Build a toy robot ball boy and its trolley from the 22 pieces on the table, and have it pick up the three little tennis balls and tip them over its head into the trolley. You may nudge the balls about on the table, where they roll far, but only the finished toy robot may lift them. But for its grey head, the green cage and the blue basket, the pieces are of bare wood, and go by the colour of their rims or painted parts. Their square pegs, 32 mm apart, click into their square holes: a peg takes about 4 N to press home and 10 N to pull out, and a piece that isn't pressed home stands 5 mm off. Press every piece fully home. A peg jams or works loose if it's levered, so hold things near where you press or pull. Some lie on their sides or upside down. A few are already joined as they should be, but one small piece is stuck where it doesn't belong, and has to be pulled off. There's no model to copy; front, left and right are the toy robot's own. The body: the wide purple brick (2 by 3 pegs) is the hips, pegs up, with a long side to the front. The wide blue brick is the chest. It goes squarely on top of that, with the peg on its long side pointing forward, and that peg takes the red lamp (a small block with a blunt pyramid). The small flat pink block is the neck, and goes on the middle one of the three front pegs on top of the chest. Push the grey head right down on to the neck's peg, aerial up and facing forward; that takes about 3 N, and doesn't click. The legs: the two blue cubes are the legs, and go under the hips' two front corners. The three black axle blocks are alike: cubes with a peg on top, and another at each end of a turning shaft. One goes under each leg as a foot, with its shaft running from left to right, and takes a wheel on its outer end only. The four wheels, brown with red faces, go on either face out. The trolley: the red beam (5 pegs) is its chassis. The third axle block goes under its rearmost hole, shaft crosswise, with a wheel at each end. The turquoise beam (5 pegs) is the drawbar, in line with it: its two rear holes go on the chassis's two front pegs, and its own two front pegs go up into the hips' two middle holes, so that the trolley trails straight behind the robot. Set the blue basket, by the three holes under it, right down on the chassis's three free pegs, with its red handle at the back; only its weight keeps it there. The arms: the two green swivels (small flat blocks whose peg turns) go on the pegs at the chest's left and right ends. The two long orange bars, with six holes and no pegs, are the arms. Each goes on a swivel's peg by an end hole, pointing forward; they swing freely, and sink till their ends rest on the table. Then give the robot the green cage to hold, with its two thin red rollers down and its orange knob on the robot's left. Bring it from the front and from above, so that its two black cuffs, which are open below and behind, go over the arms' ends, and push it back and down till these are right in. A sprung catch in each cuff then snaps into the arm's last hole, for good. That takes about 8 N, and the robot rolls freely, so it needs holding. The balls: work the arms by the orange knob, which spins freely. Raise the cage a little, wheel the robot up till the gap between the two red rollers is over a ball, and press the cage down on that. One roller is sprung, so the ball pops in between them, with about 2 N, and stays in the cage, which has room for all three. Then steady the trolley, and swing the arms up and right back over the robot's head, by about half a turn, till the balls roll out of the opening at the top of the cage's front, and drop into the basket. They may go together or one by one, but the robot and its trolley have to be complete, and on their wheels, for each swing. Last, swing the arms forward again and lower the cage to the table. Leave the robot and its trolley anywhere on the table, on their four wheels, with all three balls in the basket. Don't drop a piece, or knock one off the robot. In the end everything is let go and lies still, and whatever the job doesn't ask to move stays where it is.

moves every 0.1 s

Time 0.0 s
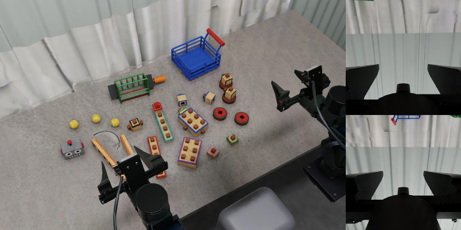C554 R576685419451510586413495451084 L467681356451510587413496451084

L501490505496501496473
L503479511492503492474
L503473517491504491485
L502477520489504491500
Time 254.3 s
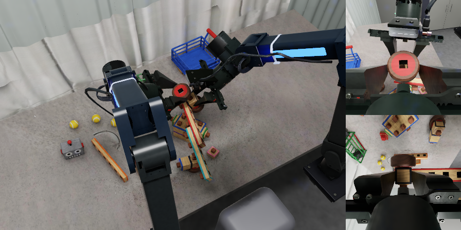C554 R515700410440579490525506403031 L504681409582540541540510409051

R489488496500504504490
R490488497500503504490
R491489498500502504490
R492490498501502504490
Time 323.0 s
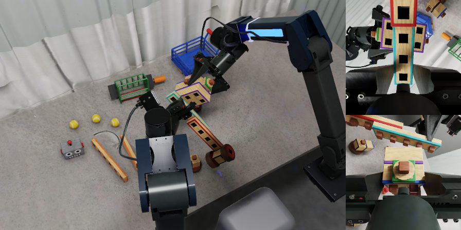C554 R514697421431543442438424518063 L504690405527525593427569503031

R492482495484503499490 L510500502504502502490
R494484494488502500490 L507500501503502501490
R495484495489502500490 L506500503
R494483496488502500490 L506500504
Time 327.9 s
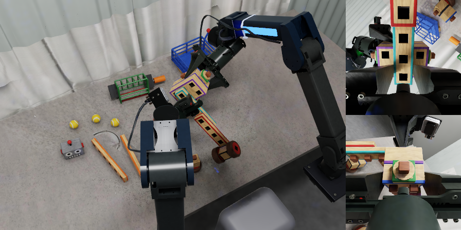C554 R511691422430532437435434539063 L510693410531523592428569507031

R498497495 L500500503499502500490
R497495493497499500490 L500499503497501502490
R497493492496499500490 L501498504498498502490
R496494490496499501490 L501500504499496501490
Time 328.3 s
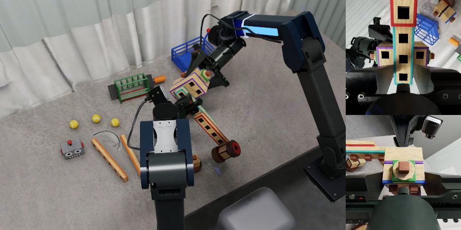C554 R511691423429533438435435539063 L510693411531525592428569505031

R496495489496499501490 L502501502502497500490
R496493488496498501490 L501499502505499499490
R495491488495498501490 L501496502504501500490
R495490488495498501490 L501495502501502501490
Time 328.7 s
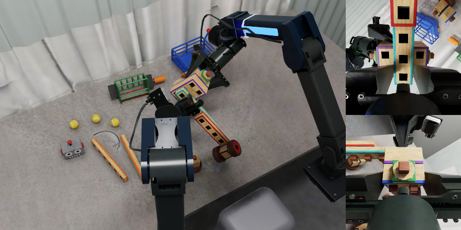C554 R512692423429534438435434538063 L510694411530523593428569506031

R495491487494499501490 L500497502
R495492488494499501490 L500498502
R495492488495499502490 L500498502
R494491488495498502490 L500497502
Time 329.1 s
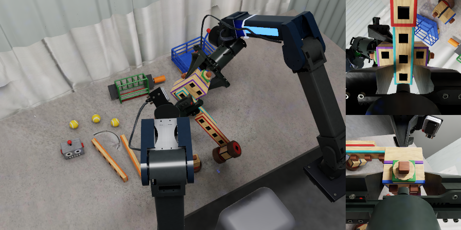C554 R512692423429534438435435539063 L510694411531524592428569506031

R494491489495498502490 L500496502
R495491488495498502490 L500497502
R495492488495499502490 L500498502
R495493488495499501490 L500498502
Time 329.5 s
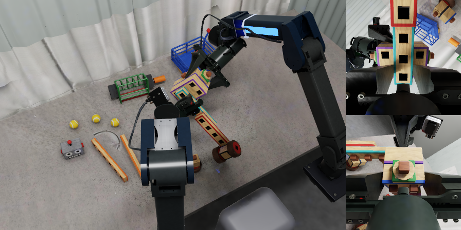C554 R512692423429534438435435539063 L510694411531524592428569506031

R495492488495499501490 L500498502
R494491488495498502490 L500497502
R494491488495498502490 L500497502
R495491488495498502490 L500497502
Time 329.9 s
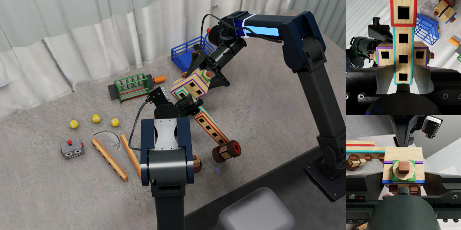C554 R512691423429534438435435538063 L510693411531524592428569506031

R495492488495498501490 L500498502
R495493488495498501490 L501498502
R495493488495499501490 L501499502
R496496491496499501490 L500500500
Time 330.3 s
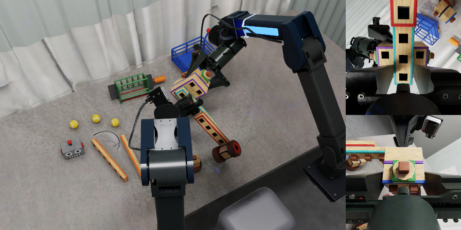C554 R512692423429534438435435538063 L510694411531524592428569506031

R498498495497499500490 L500501500499500500490
R500499498499500500490 L500501499
R501502501500500499490 L500502498
R501501501 L500502497
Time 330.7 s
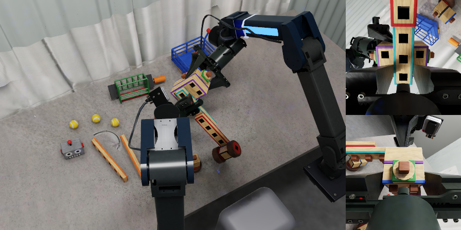C554 R512692423430534438434436539063 L510694411530524592428569506031

L500501496
R499500500500500501490 L498500495
R498499499 L496497494
R498498499 L495497494500501500490
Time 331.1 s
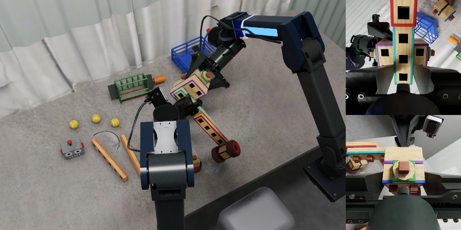C554 R511692422430533437434436540063 L509692410529523593428569506031

R498497499501500502490 L495498494
R498496499501499503490 L496498493
R498497500 L498499495
R500498501 L501501497
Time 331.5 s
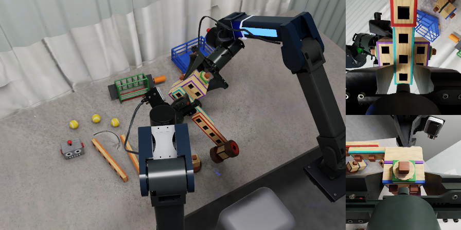C554 R510690420431532436434435539063 L508690409530522593428570506031

R500500502 L503503498
R500501502 L503503498
R500501502 L502503498
R500500502 L501502498
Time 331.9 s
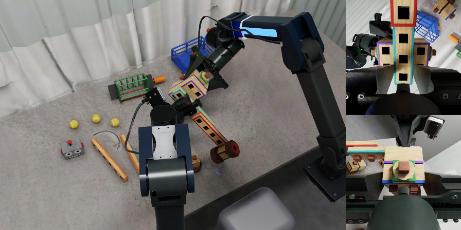C554 R510690420430532436434435539063 L508691409530523593428570506031

L501502498
L501502499
R500501502 L501502499
hold
